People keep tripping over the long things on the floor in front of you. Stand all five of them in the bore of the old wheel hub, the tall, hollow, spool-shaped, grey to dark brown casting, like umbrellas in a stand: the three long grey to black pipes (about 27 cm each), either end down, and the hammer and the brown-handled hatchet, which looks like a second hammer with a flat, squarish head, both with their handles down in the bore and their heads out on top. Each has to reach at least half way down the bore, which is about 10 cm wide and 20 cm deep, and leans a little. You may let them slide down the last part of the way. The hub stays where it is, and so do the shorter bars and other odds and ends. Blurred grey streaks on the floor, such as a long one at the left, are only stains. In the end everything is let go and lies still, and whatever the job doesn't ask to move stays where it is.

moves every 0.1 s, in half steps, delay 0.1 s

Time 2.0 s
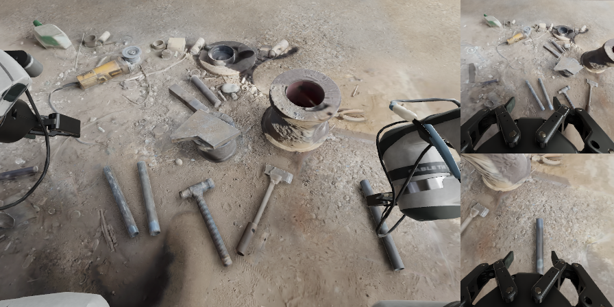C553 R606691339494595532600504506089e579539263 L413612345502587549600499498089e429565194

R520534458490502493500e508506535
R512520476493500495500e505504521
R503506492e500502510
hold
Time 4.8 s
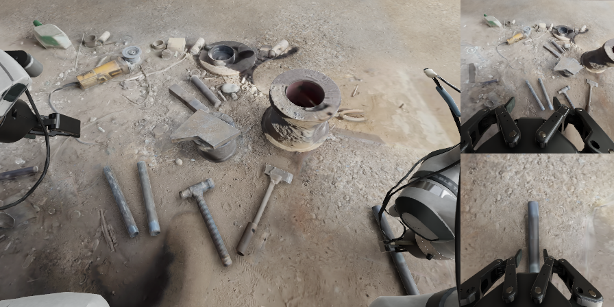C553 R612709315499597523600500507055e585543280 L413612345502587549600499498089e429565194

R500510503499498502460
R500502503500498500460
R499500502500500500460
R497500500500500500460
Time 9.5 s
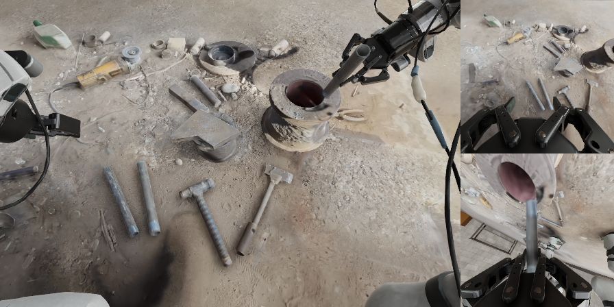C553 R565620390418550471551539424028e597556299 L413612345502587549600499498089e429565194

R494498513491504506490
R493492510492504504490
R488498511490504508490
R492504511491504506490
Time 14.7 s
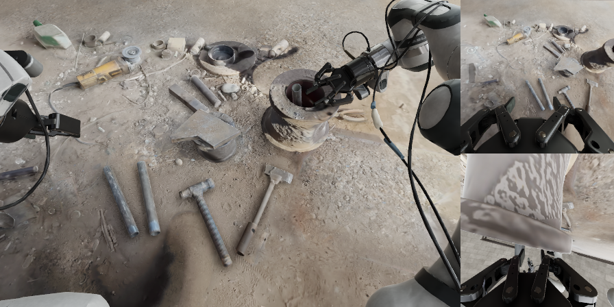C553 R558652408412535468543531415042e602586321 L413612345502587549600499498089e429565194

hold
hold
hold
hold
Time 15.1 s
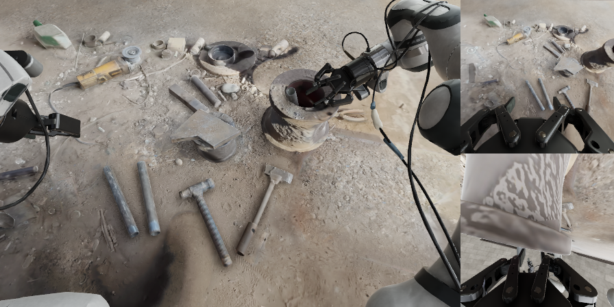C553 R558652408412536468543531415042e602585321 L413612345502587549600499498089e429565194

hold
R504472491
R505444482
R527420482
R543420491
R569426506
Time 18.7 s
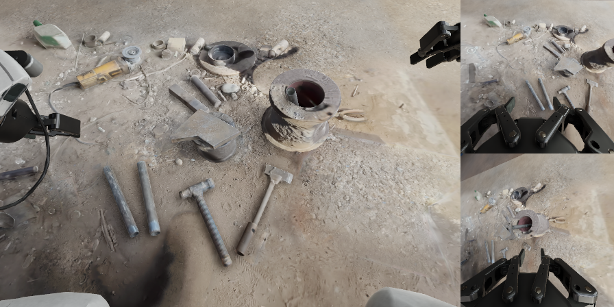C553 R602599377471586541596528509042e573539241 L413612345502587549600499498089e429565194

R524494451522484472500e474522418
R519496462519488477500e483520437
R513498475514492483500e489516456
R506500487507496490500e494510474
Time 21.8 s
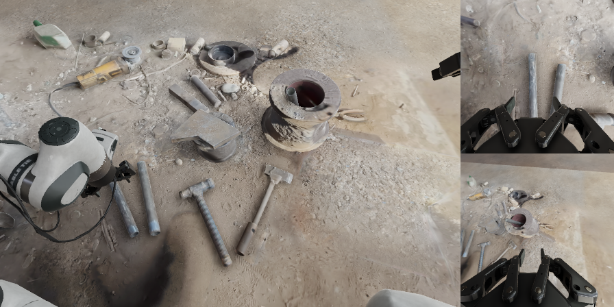C553 R608597367484583553597504523042e567543223 L411689356490597521588499548089e418538272

L496524488e514506529
L498506496e508502510
hold
hold
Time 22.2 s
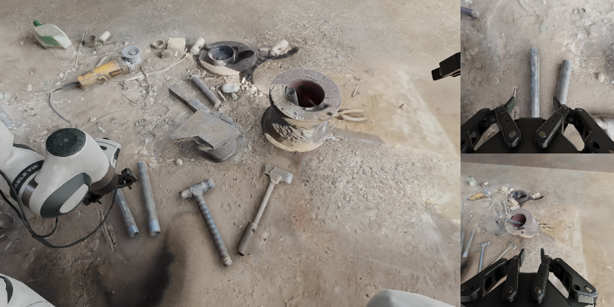C553 R608597367484583553597504523042e567543223 L411695354489597520586500550089e421540279

hold
hold
hold
hold
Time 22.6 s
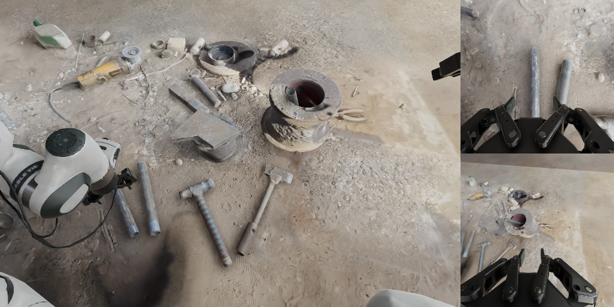C553 R608597367484583553597504523042e567543223 L411695354489597520586500551089e421540280

hold
L500524503499500502464
L499542504497500500464
L498550506498502499467
L499528509501502498477
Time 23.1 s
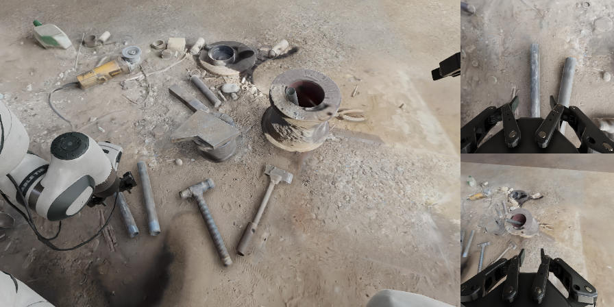C553 R608597367484583553597504523042e567543223 L411701354489598519586501550071e424542286

L494516505500500500486
L498520503
L499526504
L501520506
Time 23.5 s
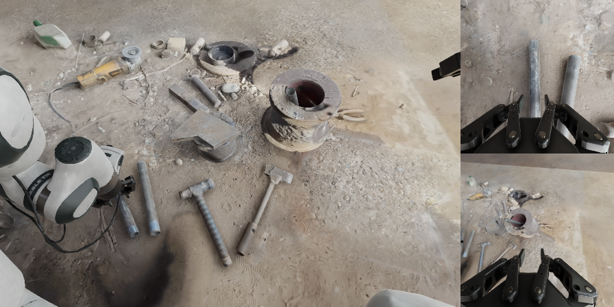C553 R608597367484583553597504523042e567543223 L410705354489598518587501550052e427545293

L499516504
L500510503
L500512503
L500514503
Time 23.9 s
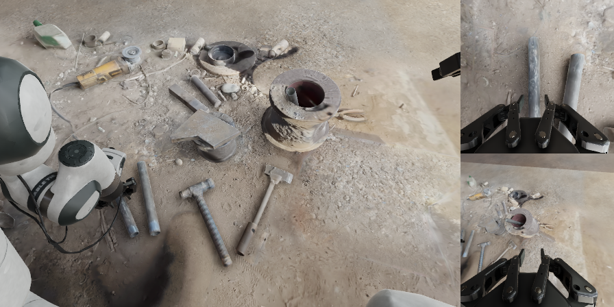C553 R608597367484583553597504523042e567543223 L410708355489598518587500550052e428547297

L499514504
L499510504500500500460
L500504503500500500460
L500500500500500500460
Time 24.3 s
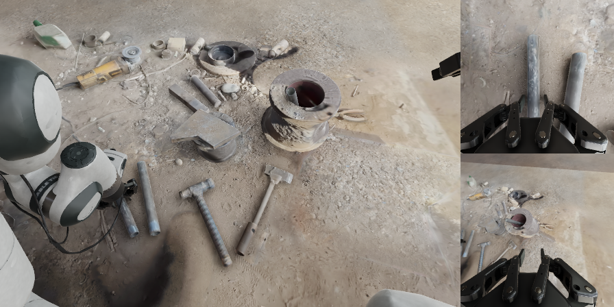C553 R608597367484583553597504523042e567543223 L410710355489598519587500550049e429549299

L500500500500500500460
L500500500500500500469
L500500500500500500471
L500502500500500500471
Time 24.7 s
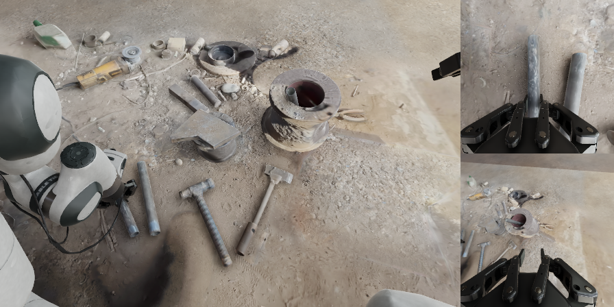C553 R608597367484583553597504523042e567543223 L410710355489598519587500550029e429549299

L500500500500500500470
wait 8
L504488505
L507474507
L514444515
L519424515
L541410519498498496490
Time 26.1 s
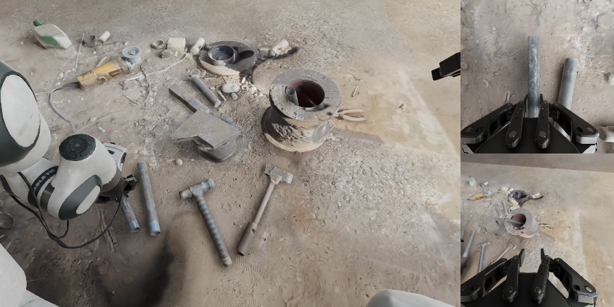C553 R608597367484583553597504523042e567543223 L411705357489598519587500550029e427545294

L558410521493496493490
L583420521489496488490
L594428522486496485490
L596430523486496485490
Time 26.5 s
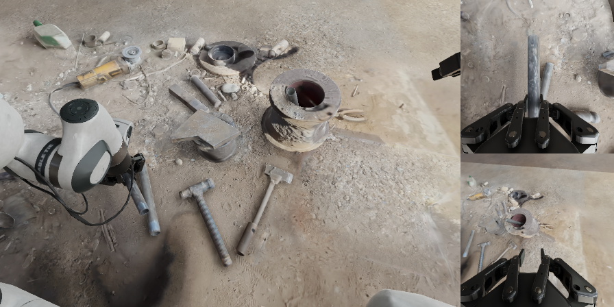C553 R608597367484583553597504523042e567543223 L424685362494599515585497553029e422538273

L595426525486496485490
L592422525487494484490
L593424524487494481490
L593426524487496481490
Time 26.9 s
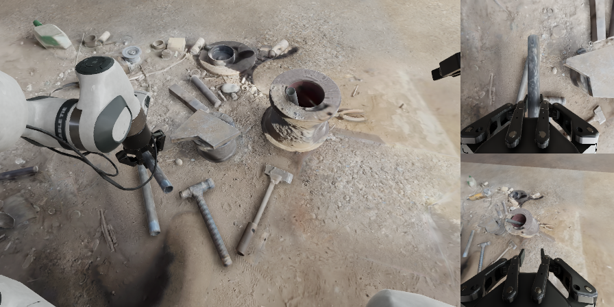C553 R608597367484583553597504523042e567543223 L443670367504600506582493557029e423537268

L595424525487498481490
L593424524485496480490
L594424526485496480490
L594424526484496477490
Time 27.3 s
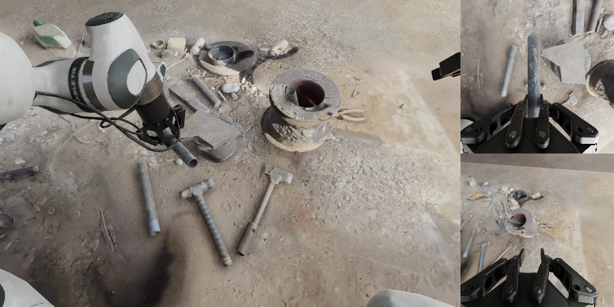C553 R608597367484583553597504523042e567543223 L462655372517598497579488560029e425537270

L597424526484496477490
L597424526486496475490
L597422526486496475490
L598424524484496474490
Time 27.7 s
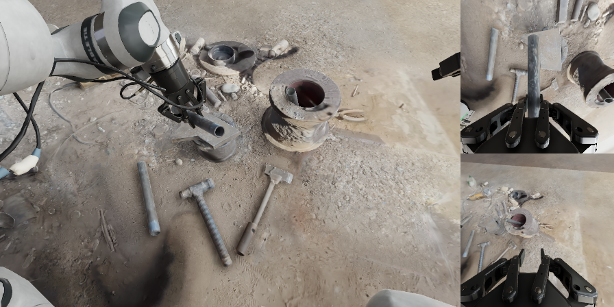C553 R608597367484583553597504523042e567543223 L478642377530595489575483564029e429538275

L597426526482496473490
L600426528483496471490
L603426528483496469490
L589436523483496471490
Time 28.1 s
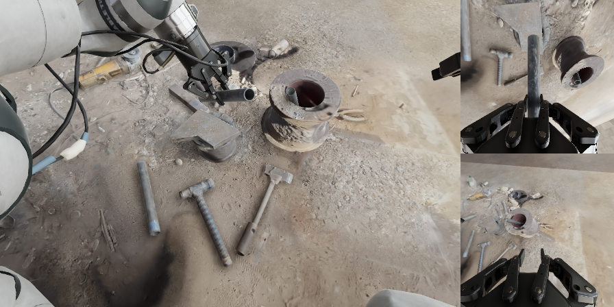C553 R608597367484583553597504523042e567543223 L500625383550584480567477570029e435542284

L577448519486498475490
L569456516487498476490
L570456515488498475490
L569460516487496474490
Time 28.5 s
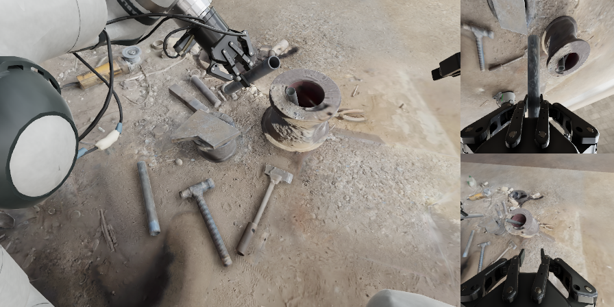C553 R608597367484583553597504523042e567543223 L515616388564572474561473574029e440546292

L569460516487496474490
L570462515488496472490
L571466513486496471490
L573472514484496467490
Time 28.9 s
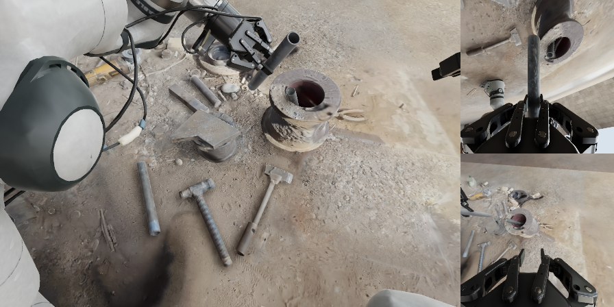C553 R608597367484583553597504523042e567543223 L528610391576557470553470579029e443550298

L570474515484496467490
L546482510490498479490
L538484505494498481490
L538482505492498480490
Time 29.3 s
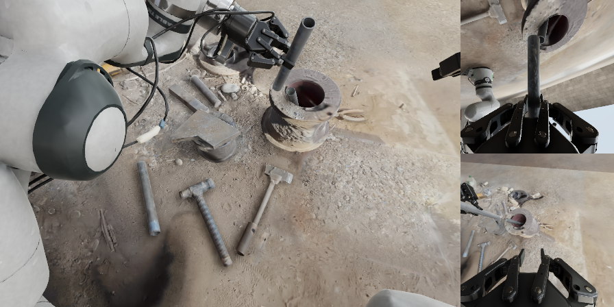C553 R608597367484583553597504523042e567543223 L540607393586541468546470584029e446555304

L544490507490498476490
L535496505493498483490
L525488506494498484490
L520486502495498487490
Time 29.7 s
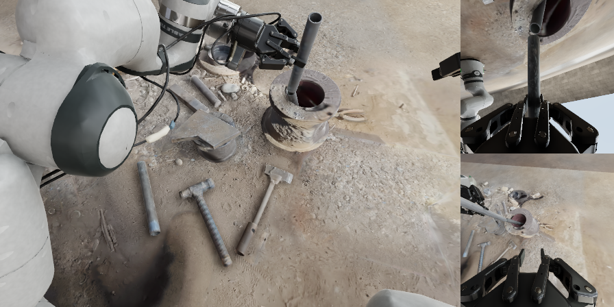C553 R608597367484583553597504523042e567543223 L546608395590529468541470586029e447558307

L520494502496500488490
L519496501498500489490
L518488503496500488490
L516490501496498488490
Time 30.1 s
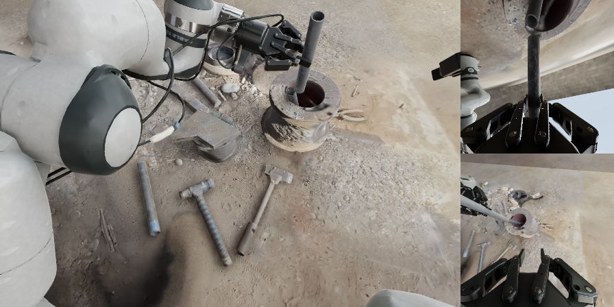C553 R608597367484583553597504523042e567543223 L550608395592522468538470588029e448560309

L516492501497500491490
L510492500499500494490
L504488501
L502488501
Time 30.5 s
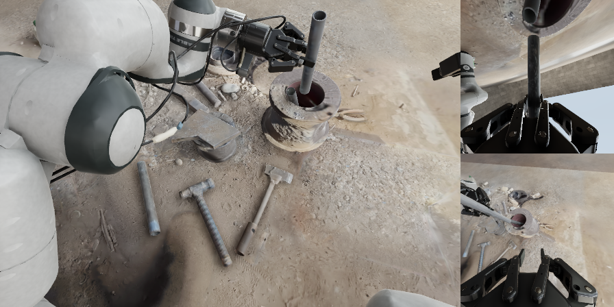C553 R608597367484583553597504523042e567543223 L552608395593518468536471588029e448561310

L503488500
L504490498
L504490498
L503492500
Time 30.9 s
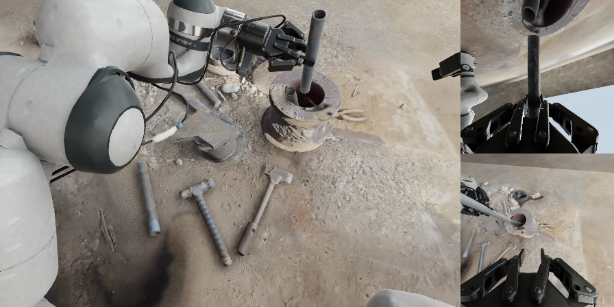C553 R608597367484583553597504523042e567543223 L552607396593517468536470588029e448561310

L500496500
hold
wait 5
L504518505
L509538511500500497490
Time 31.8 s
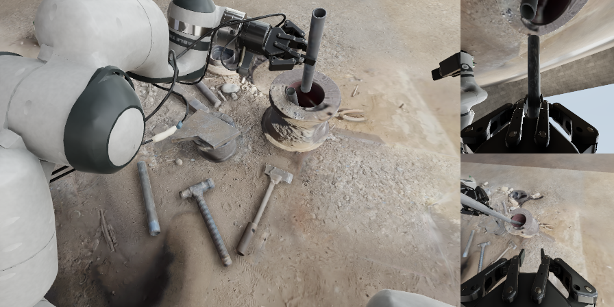C553 R608597367484583553597504523042e567543223 L552607396593517468536470588029e448562311

L513560519
L514566522
L511564522
L511562522
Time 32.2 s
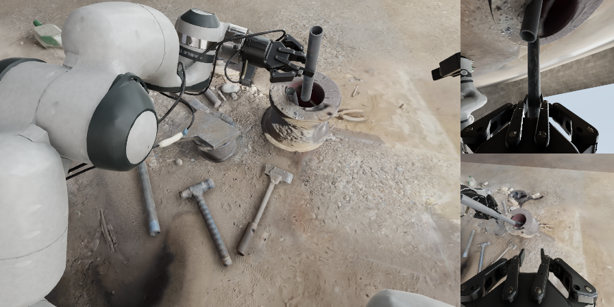C553 R608597367484583553597504523042e567543223 L554617398593515468536470589029e450567315

L514566522
L512560521
L508538513
L506528512
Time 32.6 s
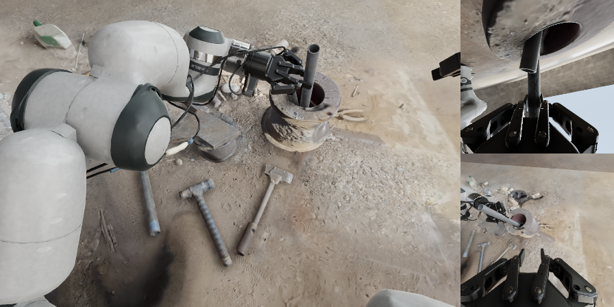C553 R608597367484583553597504523042e567543223 L556632402593515468535470589029e452576321

L505526511
L506532512
L504524508
L505514506
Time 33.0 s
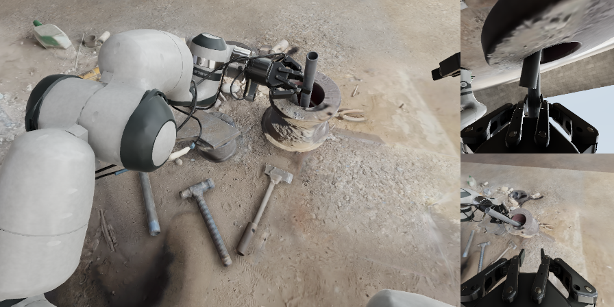C553 R608597367484583553597504523042e567543223 L557638404593515468535470589029e453580323

L504512505
L504516505
L504516505
L504514505
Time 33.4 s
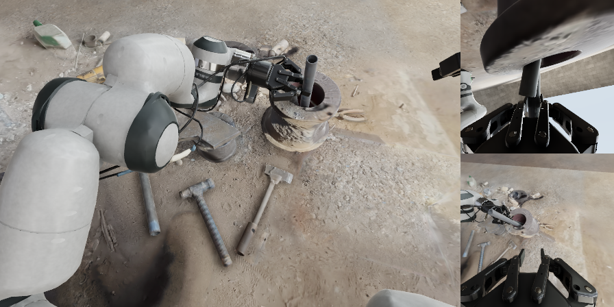C553 R608597367484583553597504523042e567543223 L557640405593515468535470589029e454583324

L504512505
L502506504
hold
hold
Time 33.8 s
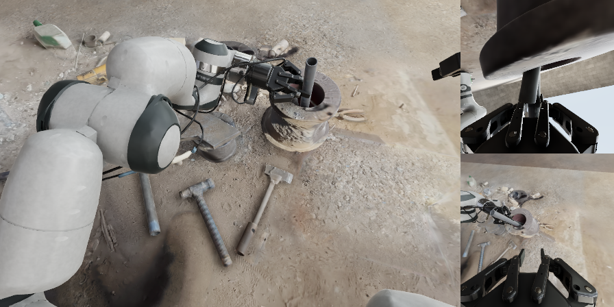C553 R608597367484583553597504523042e567543223 L557642405593515468535470588029e454584325

hold
hold
L502502501500500500514
L502502501500500500512
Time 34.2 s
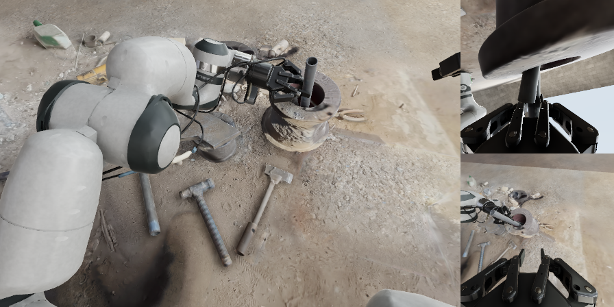C553 R608597367484583553597504523042e567543223 L558642406593515468535470588029e454584325

L500500500500500500512
L500500500500500500506
hold
hold
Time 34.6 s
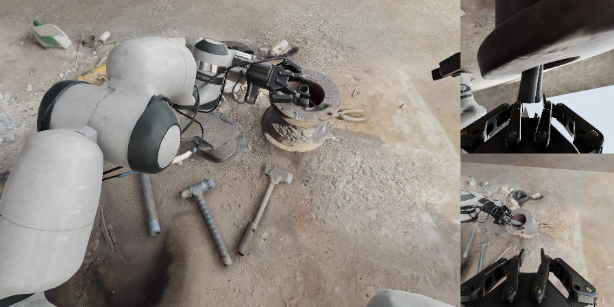C553 R608597367484583553597504523042e567543223 L558642406593515468535470588041e454585325

hold
hold
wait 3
L492474494
L485444487
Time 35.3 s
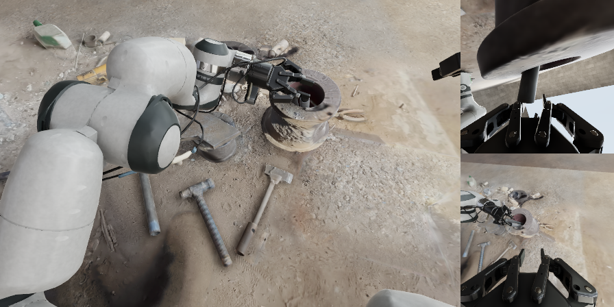C553 R608597367484583553597504523042e567543223 L558642406593515468535470588041e453583324

L459424489
L441432493
L437460503
L454476502
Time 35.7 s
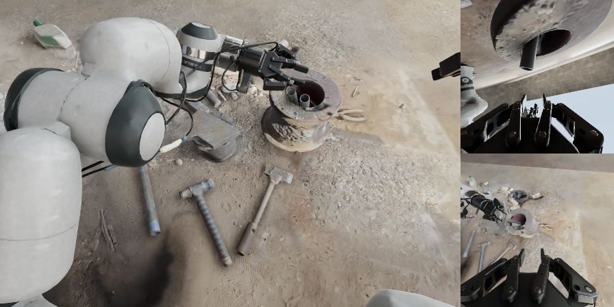C553 R608597367484583553597504523042e567543223 L550628405594515468535469589041e450575321

L472486502
L477488501
L477488501
L480490501
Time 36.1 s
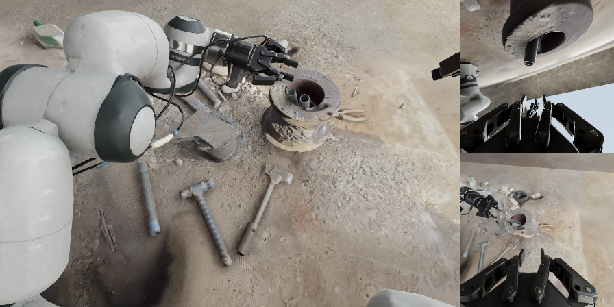C553 R608597367484583553597504523042e567543223 L543625406594515468535469589041e447572321

L486492500
L486492500
L484492501
L484492501
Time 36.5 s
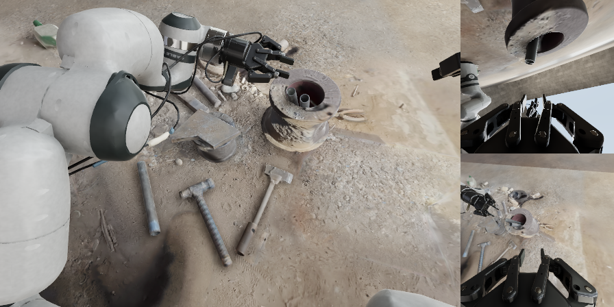C553 R608597367484583553597504523042e567543223 L541623406594515468535469589041e445572320

L488494499
L494498498
L497500498
hold
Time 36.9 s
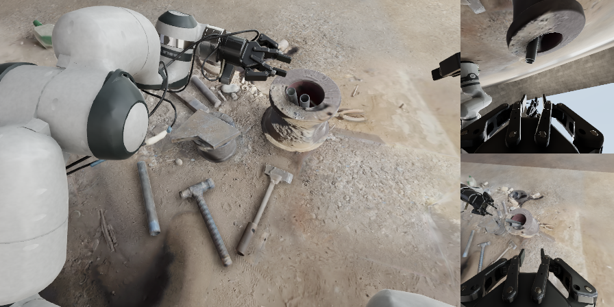C553 R608597367484583553597504523042e567543223 L539622407594515468535469588041e444571320

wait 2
L497494500e498494496
L496482502505496496500e492488494
L493462507509492491500e482476487
L490444510512488486500e472466481
L489428509514488483500e466460476
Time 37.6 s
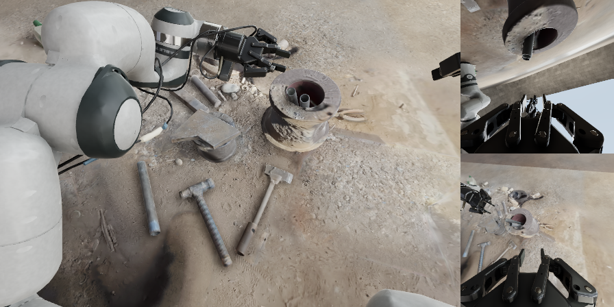C553 R608597367484583553597504523042e567543223 L538617408595513472531464588041e442568318

L489418505520486482500e461454468
L490408498523482482500e458444456
L490404486525480486500e456436440
L494406474530482489500e460436431
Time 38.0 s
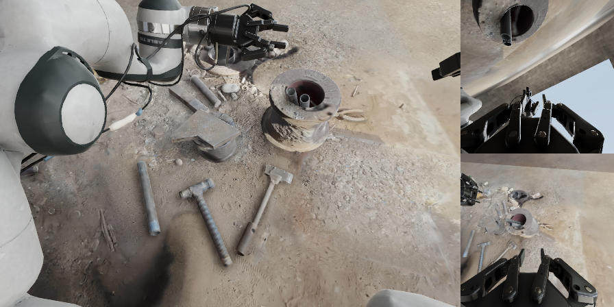C553 R608597367484583553597504523042e567543223 L535599408598504483517448584041e435558311

L499416463533482494500e467438421
L506432450537482499500e477440411
L512460438539482507500e488444399
L514490431539482515500e503450390
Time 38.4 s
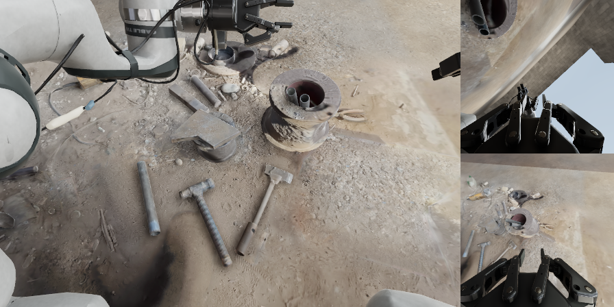C553 R608597367484583553597504523042e567543223 L536583400600505496506428569041e430546294

L514530431539482525500e521460390
L508572432540482533500e538472390
L498612440539484542500e553484393
L476656451536484550500e573498402
